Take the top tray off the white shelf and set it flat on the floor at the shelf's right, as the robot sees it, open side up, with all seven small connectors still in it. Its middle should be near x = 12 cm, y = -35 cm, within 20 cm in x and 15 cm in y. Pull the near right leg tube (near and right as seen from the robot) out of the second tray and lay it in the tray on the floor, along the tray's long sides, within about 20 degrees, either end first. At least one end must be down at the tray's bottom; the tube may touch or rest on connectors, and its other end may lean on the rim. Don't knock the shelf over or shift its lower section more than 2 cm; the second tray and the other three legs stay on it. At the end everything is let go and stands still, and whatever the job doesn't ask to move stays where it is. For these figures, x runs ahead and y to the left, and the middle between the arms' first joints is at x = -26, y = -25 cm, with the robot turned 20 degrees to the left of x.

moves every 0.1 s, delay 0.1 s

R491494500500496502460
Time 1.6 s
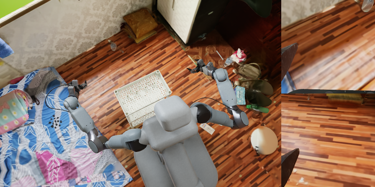C574 R597914434442558557569498572102e662870303 L368917397498558582600501502101e426884267

R482489500500492503460
R471479501501487505460
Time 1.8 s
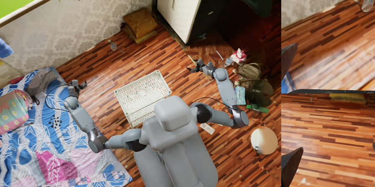C574 R594912433439557555566499575083e663870305 L368917397498558582600501502101e426884267

R464474500501484506469e511480533
R463470500500483507481e512476538
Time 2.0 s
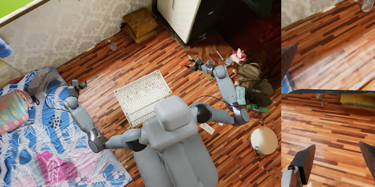C574 R587907433431554548558501582056e664867310 L368917397498558582600501502101e426884267

R463470497499482506491
R465466495499482506500
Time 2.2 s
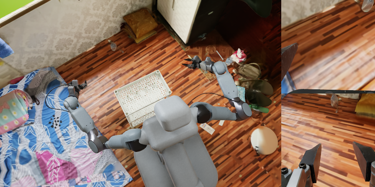C574 R579901432422550538546504588044e667862318 L368917397498558582600501502101e426884267

R465461494499482506500
R468458492498483505500
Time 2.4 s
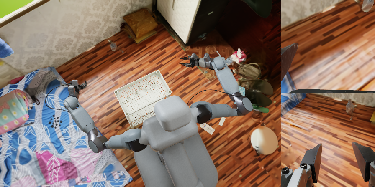C574 R571893430416547527534507594043e667858327 L368917397498558582600501502101e426884267

R469456489498483505500
R472454486499484505500
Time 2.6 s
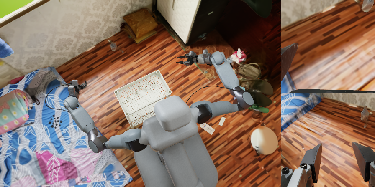C574 R564884428411543515521510597043e668852335 L368917397498558582600501502101e426884267

R476455485499486504500
R479453482499487503500
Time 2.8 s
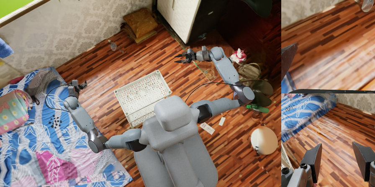C574 R559874424408540504509511599043e667846341 L368917397498558582600501502101e426884267

R481452480499487502500e494485522
R483450478499488502500
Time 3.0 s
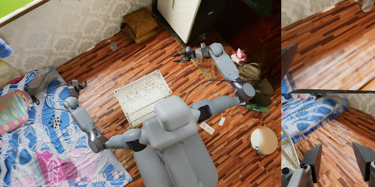C574 R554865420408538495500512599043e666842346 L368917397498558582600501502101e426884267

R485449476500489502500
R488449473501490502500
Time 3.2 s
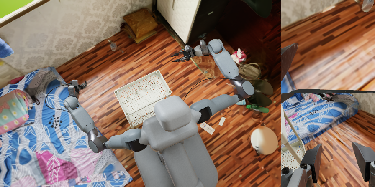C574 R551854415408537487491514599043e665841349 L368917397498558582600501502101e426884267

R489450471501491502500e497490510
R491451469501492501500e499485507
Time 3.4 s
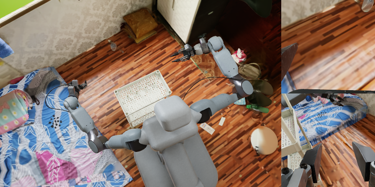C574 R549844410409536480484513598043e664841351 L368917397498558582600501502101e426884267

R494452467501492500500
R495452465502493500500
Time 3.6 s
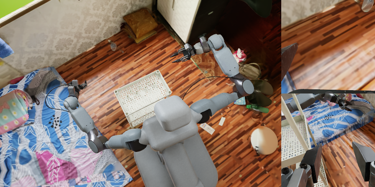C574 R548834403410535475479513597043e663839353 L368917397498558582600501502101e426884267

R496454464502494501500e501487502
R497454461503494501500e503482498
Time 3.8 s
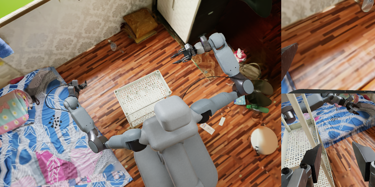C574 R547825396411535472474512596043e663837354 L368917397498558582600501502101e426884267

R498457461503495500500
R498458458503496500500
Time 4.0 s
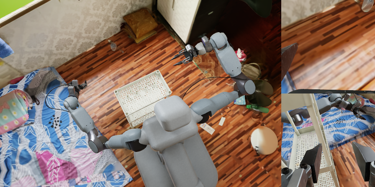C574 R546815389412535469470511595043e664833353 L368917397498558582600501502101e426884267

R500462458505497502500
R500480475503498501500
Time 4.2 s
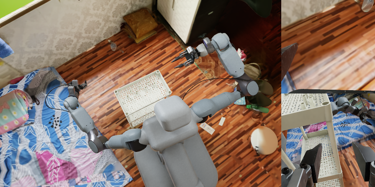C574 R546806380412534467468508594043e666828351 L368917397498558582600501502101e426884267

R499495492
R499500500499501496500
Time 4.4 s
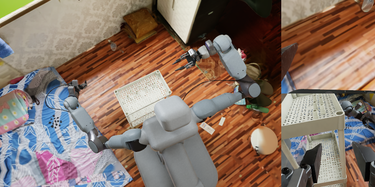C574 R546803376412534467466505594043e667826348 L368917397498558582600501502101e426884267

R498485482502497500500e501489498
R498485482502497499500e501484497
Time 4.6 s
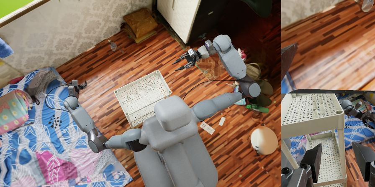C574 R546802375412534466466505594043e667825348 L368917397498558582600501502101e426884267

R499491489500499497500e502479494
R500497494498503495500e504475487
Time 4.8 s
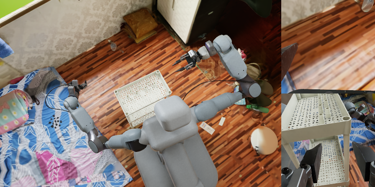C574 R546800372413534465464503593043e667824348 L368917397498558582600501502101e426884267

R500482478500503496500e508463472
R499474465501503497500e511449455
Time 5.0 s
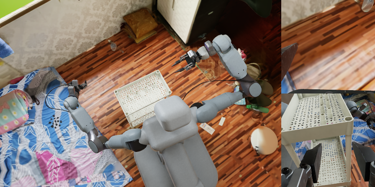C574 R545800371414535464463504593043e667821348 L368917397498558582600501502101e426884267

R499468453503504498500e513449447
R499468448504505499500e514452438
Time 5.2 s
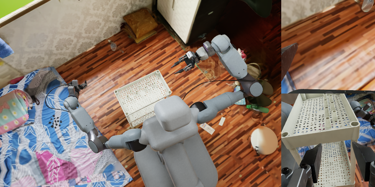C574 R543797367415537462461505592043e667816347 L368917397498558582600501502101e426884267

R500469447504506500500e514460433
R500472449503507501500e513470435
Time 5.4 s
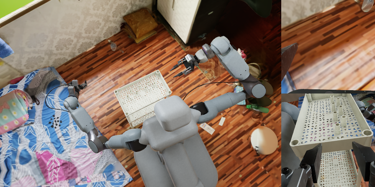C574 R542793360416539462460504592043e668809342 L368917397498558582600501502101e426884267

R495482452503505502500e510481445
R489496461503502501500e504488463
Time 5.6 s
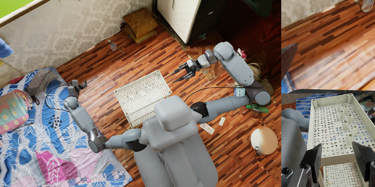C574 R541788350414538466464502593043e670803332 L368917397498558582600501502101e426884267

R487503471
R491502481
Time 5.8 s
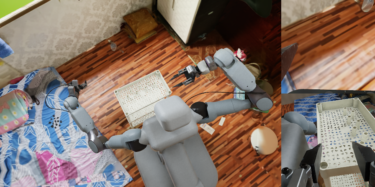C574 R539787343413538467465500594043e670801325 L368917397498558582600501502101e426884267

R492504486e497484477
R491505488e496479472
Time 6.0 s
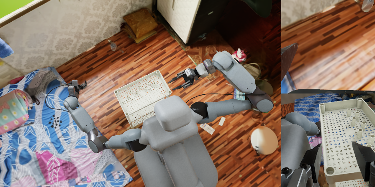C574 R537787339413538467465500594043e670799322 L368917397498558582600501502101e426884267

R491507489
R492505491
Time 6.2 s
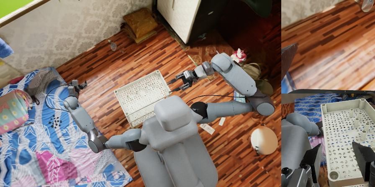C574 R535788337413538468465500594043e669795317 L368917397498558582600501502101e426884267

R494504492e495485479
R495503493e493482475
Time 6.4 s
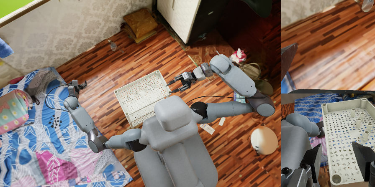C574 R534789335413538467465500594043e669794315 L368917397498558582600501502101e426884267

R496504495
R496503494
